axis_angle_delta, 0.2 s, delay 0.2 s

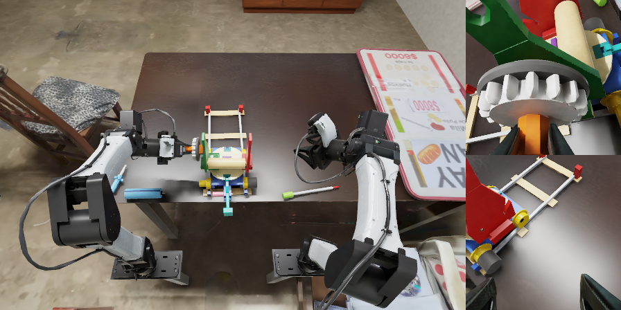R 288 -228 245, 55 56 -62, 71 -71 -1, 59. L 326 129 168, 23 -86 -46, -89 1 -46, 20. Camera -98 -2 843, 51 -2 -86, -2 -100 2

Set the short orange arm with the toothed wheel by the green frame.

right position: 0.0 0.0 0.0; rotation: -0.34 0.81 -0.47 0.1; gripper: 6.0
left position: 0.1 -0.1 -0.1; rotation: -0.04 -0.10 -0.99 0.5; gripper: 4.4
